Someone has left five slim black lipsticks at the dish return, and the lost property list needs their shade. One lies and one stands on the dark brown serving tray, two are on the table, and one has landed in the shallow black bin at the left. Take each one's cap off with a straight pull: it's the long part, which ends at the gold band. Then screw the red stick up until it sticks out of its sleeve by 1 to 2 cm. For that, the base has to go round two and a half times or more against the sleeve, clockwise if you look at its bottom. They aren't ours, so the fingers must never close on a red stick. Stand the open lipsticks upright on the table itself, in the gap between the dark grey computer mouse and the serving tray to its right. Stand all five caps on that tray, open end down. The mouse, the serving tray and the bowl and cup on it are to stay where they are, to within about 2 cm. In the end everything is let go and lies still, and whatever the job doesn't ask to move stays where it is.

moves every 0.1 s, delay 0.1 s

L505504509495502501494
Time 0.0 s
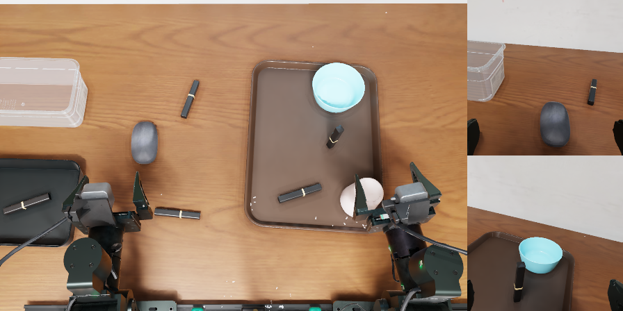C570 R563681305485508599597482516092 L443690308501518598600492500090

L510508518490503502494
L515514528484505503487
L518507533483506504490
L518499537485506505486
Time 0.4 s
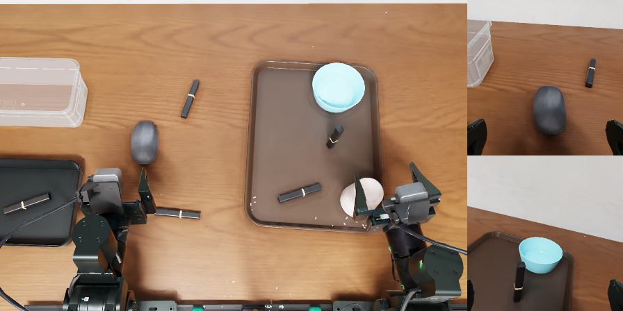C570 R563681305485508599597482516092 L447698314506537593600492497077

L520498539486507505490
L520497540487507505486
L521498541487508505490
L522497542487509505486
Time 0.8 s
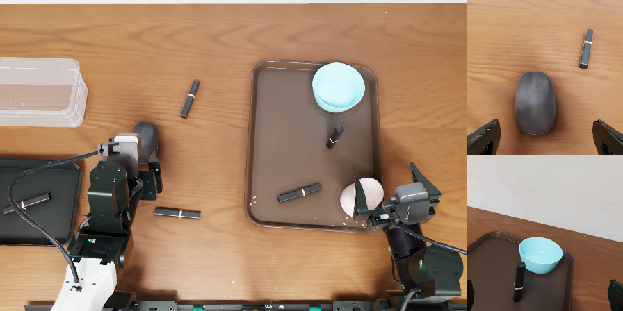C570 R563681305485508599597482516092 L453703325510558581600494492058

L523500542486509505491
L524501542486510505489
L525501543486510504493
L526501543486511504494
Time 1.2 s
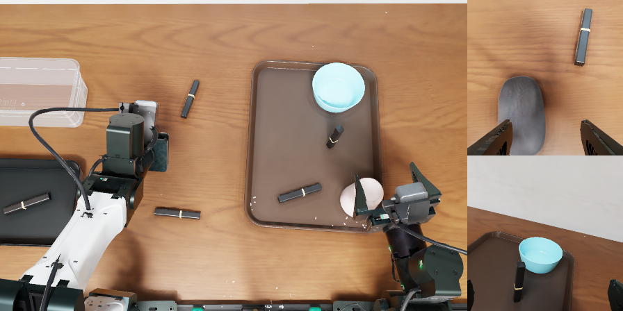C570 R563681305485508599597482516092 L457708336511576564599497487043

L527501542487511503500
L522497531493509501500
L521497528495509501500
L520499525493508501500
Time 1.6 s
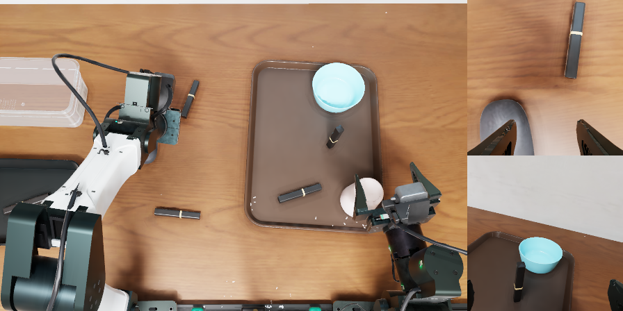C570 R563681305485508599597482516092 L462710345512586550598498481041

L521500527493508501500
L518499523495508500500
L517497520497507500500
L516497518498507500500
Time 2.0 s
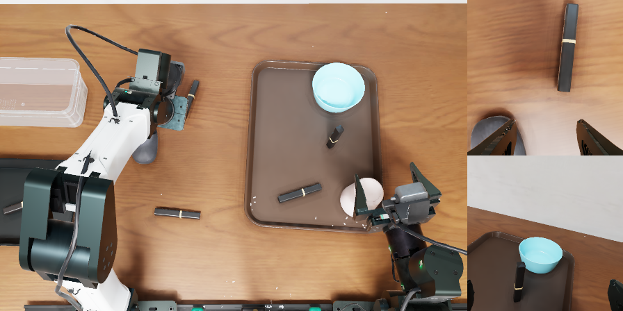C570 R563681305485508599597482516092 L465712351512591540597497477041

L515498516498506500500
L514498514498506499500
L514498513498505499500
L514498514498506499500
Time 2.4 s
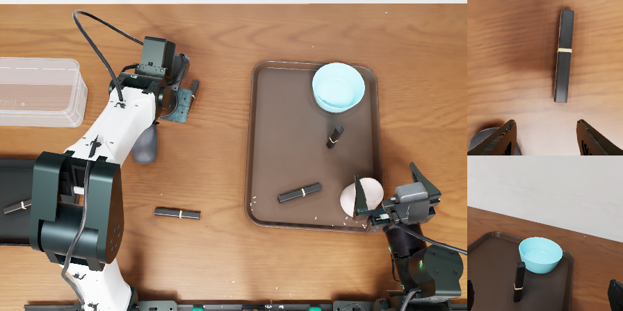C570 R563681305485508599597482516092 L466713353512593536597497476041

L514498513498505499500
L513498511500505499500
L511497508501505499500
L510496506501504499500
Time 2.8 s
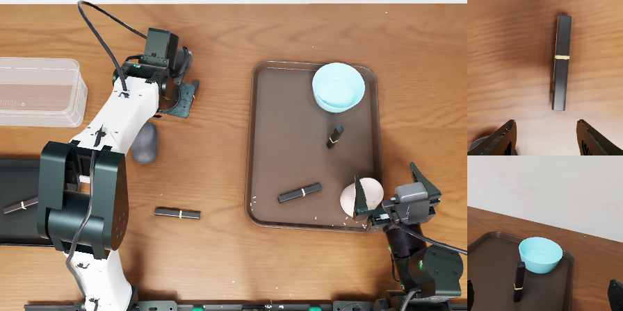C570 R563681305485508599597482516092 L467714355512594533597496475041

L510496506502504499500
L510496506502504499500
L510497505501504499500
L509497505501503499500
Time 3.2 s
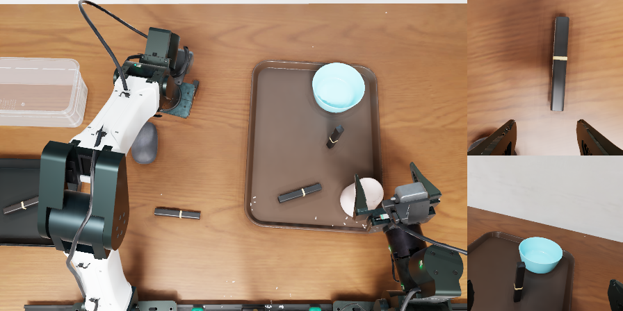C570 R563681305485508599597482516092 L468713356513593533596496473041

L505498503
L502499501
hold
hold
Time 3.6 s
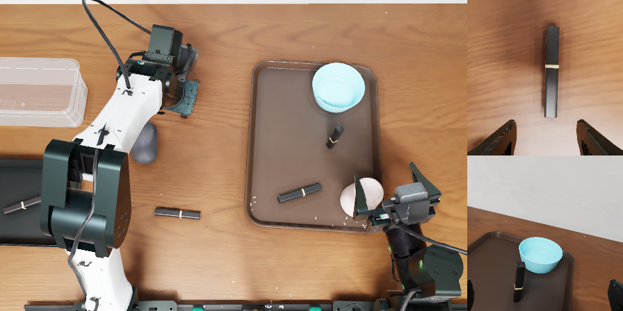C570 R563681305485508599597482516092 L469713357514593534596496471041

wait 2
L500507500
L501514501
L502527501
L502537498499501500500
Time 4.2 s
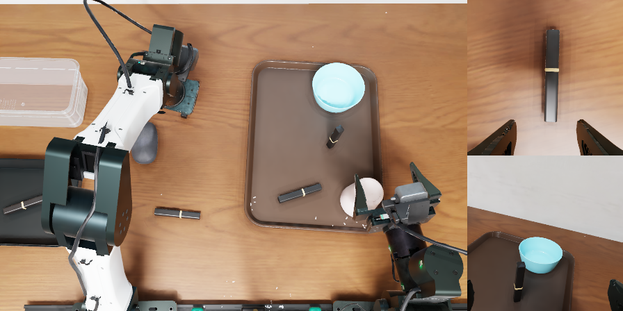C570 R563681305485508599597482516092 L470714359515592536596496471041

L500544492497501501500
L499544489496501501500
L499534489497500501500
L499525490
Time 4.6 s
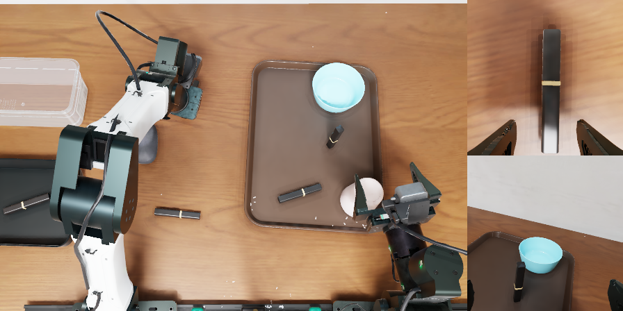C570 R563681305485508599597482516092 L471726360515592536595496470041

L498516491
L498512491
L497510491497500501490
L497510491497500501490
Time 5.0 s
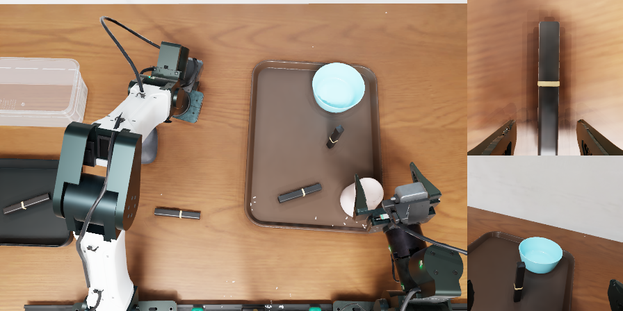C570 R563681305485508599597482516092 L471727360515592536595496470036

L497510491498500501495
L497509491
L498508493
L499503497
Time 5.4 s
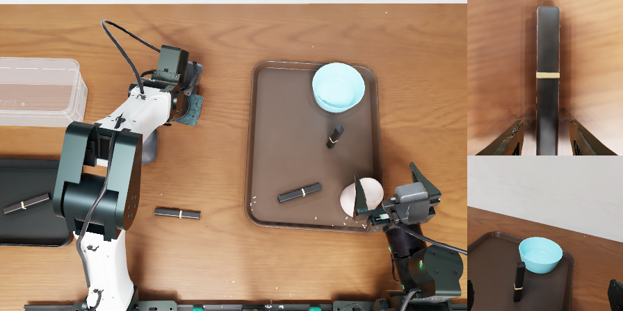C570 R563681305485508599597482516092 L471729357515593534595496470031

L499500500500500500469
L499501499500500500469
L499500499500500500488
L499500499500499500487
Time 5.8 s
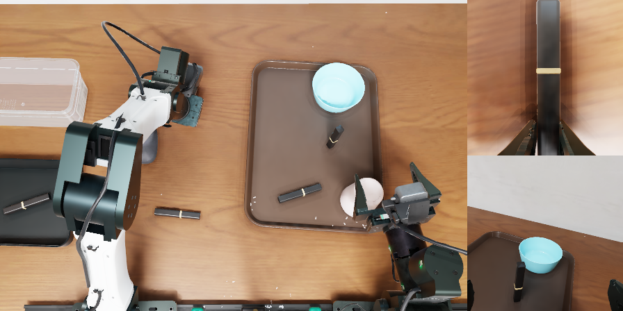C570 R563681305485508599597482516092 L471729358515593534595496470014

L499500499500499500487
R488492503503495503493 L499491499
R476484506506491505493 L499481498
R463477509508486508488 L501470498503502501490
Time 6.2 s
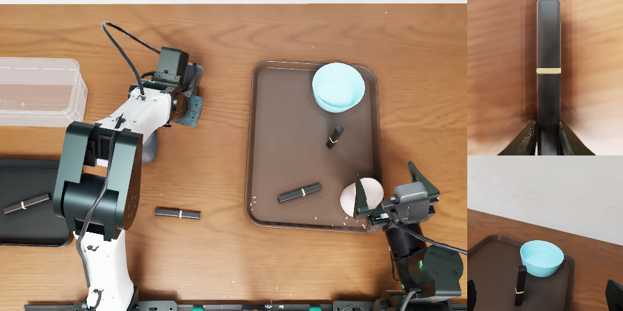C570 R559677306479502598596483521086 L470729357515593533595496470014

R457476511508484510491 L504458501507505502490
R460480511506485511488 L508455504513509502490
R464485511503487510492 L510456503516511503490
R471486509503489509500 L508464502515511504490
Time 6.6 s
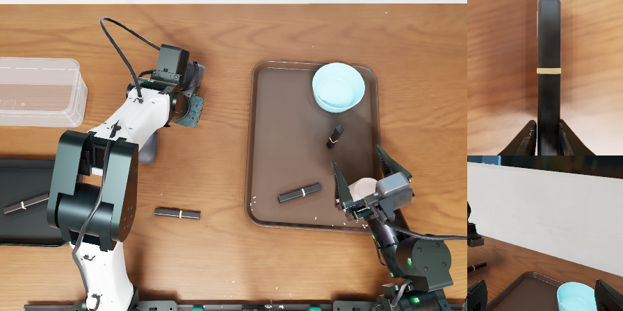C570 R544669309461488591592488538070 L472722355516591538593499463014

R470481508505489509500 L507469500514512505490
R468474508507488509500 L507469500515512506490
R468473508506488508500 L507468501516512505490
R467469509507487509500 L509464500518514506490
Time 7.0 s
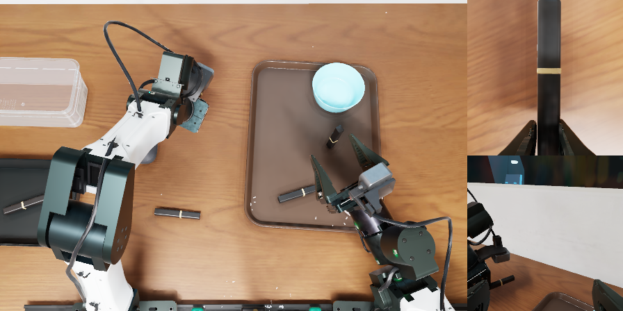C570 R535666312451482585587493548070 L475717354518587546587507452014

R466465508510486510500 L510463499520516506490
R474474505507489507500 L511461497521517507490
R484486502503493503500 L512461496521518508490
R492488498502496502500 L512461496521518508490
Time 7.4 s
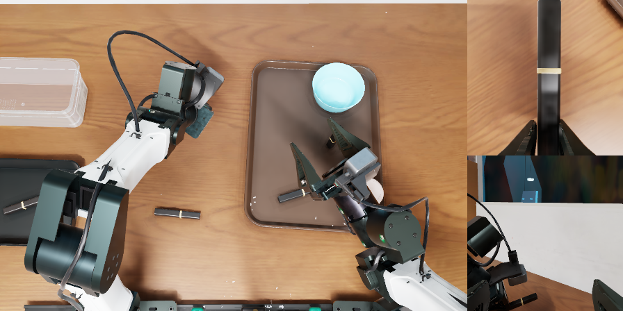C570 R528661314445474579583496556070 L479709353523578558577522440014

R494486499503497502500 L512462496522518508490
R495486499503497502500 L512463496522518508490
R496485499504497502500 L512463495521519508490
R496489499503498502500 L514463494521519508490
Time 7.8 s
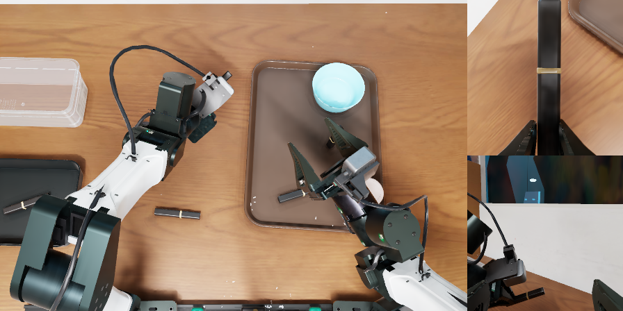C570 R527659314444473578582496557070 L482701353529566569563541434014

R498494499 L516462493521520507490
R499496499 L518462492521521507490
L518463492521521507490
L518463491521521507490
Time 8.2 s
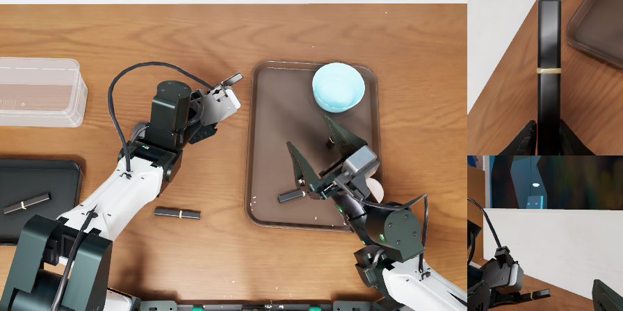C570 R526657314443471577581496558070 L486692352539553575545560434014

L519463490521522507490
L519463489521522506490
L519463489521522506490
L518463489521522506490
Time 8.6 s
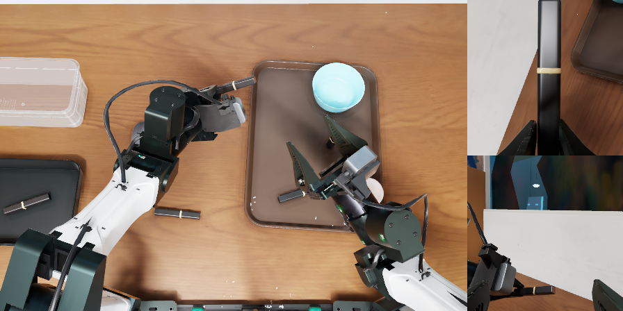C570 R526657314443470577581496558070 L491685350550543575529574439014

L517462489522521506490
L516462489522521506490
L515463488522521506490
L514463488522521506490
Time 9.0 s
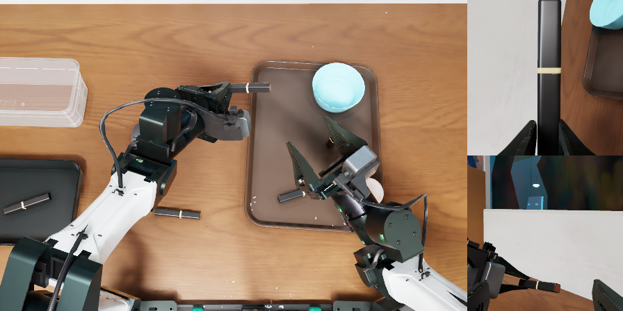C570 R526657314443471577581496558070 L497677348563533570512586450014

L513461489523521506490
L513458489524521505490
L513454490525521505490
L514450491526521504490
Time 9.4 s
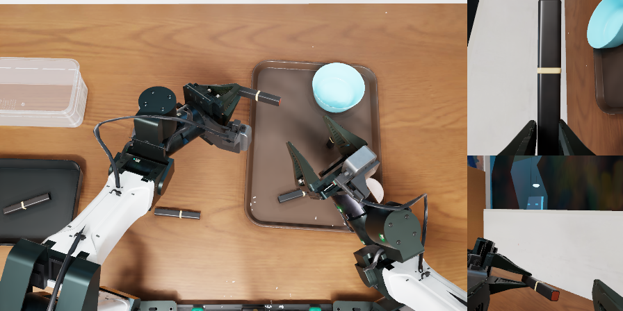C570 R526657314443471577581496558070 L502673344575527561496593464014

L514447492527521504490
L514448492526521504490
L513451492526521504490
L512455492525521505490
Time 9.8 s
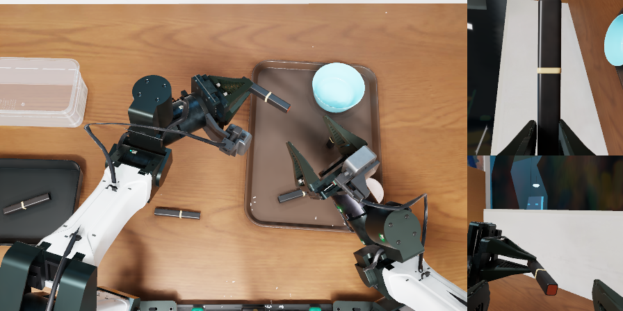C570 R526657314443471577581496558070 L507661342585518549486598488014

L512460491524521505490
L513464490522519505490
L513466488522518505490
L514474485518514503490
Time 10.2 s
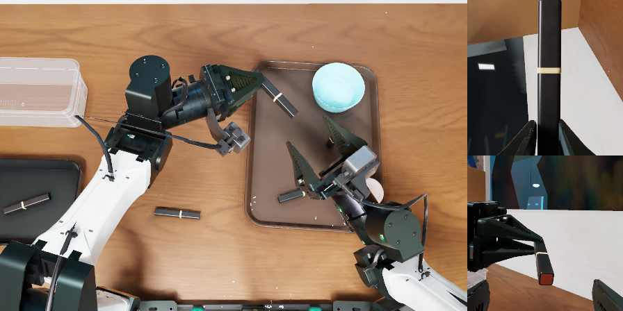C570 R526657314443471577581496558070 L512653339592515536480598510014

L513480484514510501490
L514486484509508500490
L511486486507505500490
L508488487505503499490
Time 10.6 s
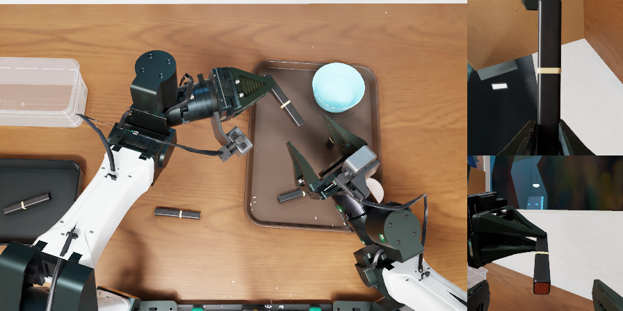C570 R526657314443471577581496558070 L516652335595515529479596521014

L506489488504502499490
L505490488503501499490
L504489490503500499490
L504488490504499498490
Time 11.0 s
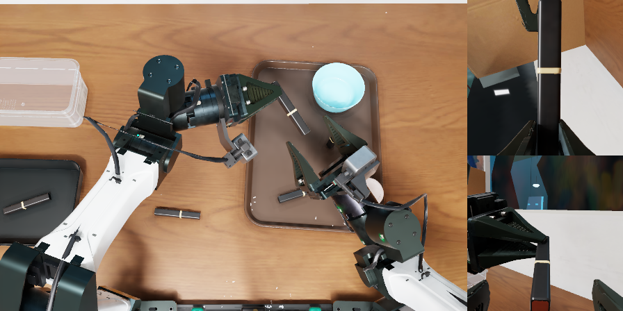C570 R526657314443470577581496558070 L518653332595515527479595521014

L504489491504499498490
L502489493503499499490
R500500500500500500480 L500488496
R500500500500500500480 L499487498
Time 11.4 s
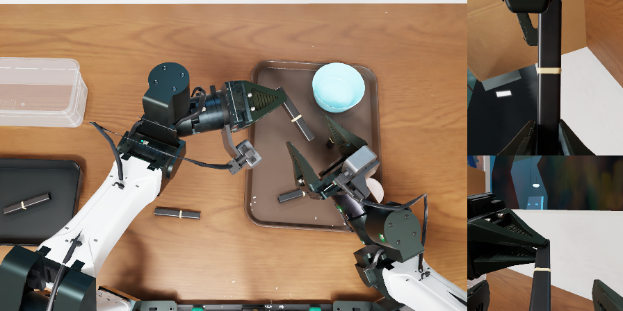C570 R526657314443470577581496558060 L520653331595514527479595523014

R500500500500500500491 L499487497
L499487497
L499489498
L499492499
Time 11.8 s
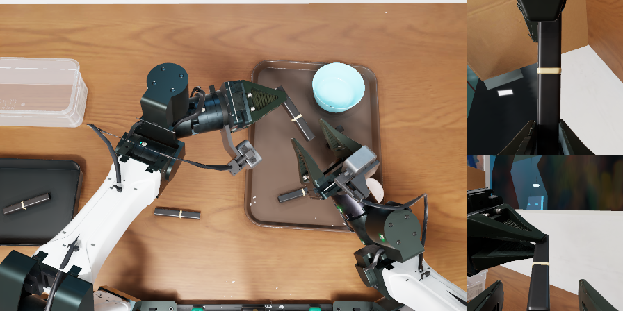C570 R526657314443470577581496558051 L519651330595513528480595525014

R500500500500500500484 L500496501
R500500500500500500484 L500496501
R500500500500500500492 L500496501
L500496501
